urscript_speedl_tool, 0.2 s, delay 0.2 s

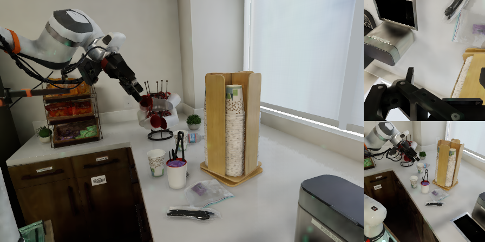R -139 107 677, 60 76 -25, -24 46 86, 88. Camera 527, -2 28 96, 100 6 0

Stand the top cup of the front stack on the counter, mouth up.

speedl(in_tool([-0.143, 0.056, 0.080, 0.31, -0.64, 0.47]), a=5)
rq_move(1)
